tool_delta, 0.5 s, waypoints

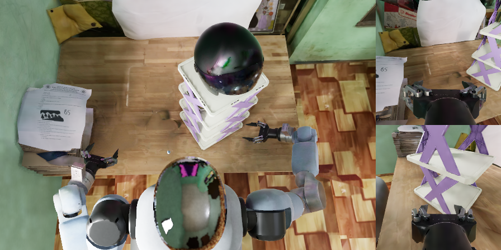R 314 1388 441, -81 53 25, 29 0 96, 72. L -326 1153 300, 19 59 78, 97 1 -24, 103. Camera 1493, 1 95 32, 100 -1 0

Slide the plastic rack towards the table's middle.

R499498530500500500499
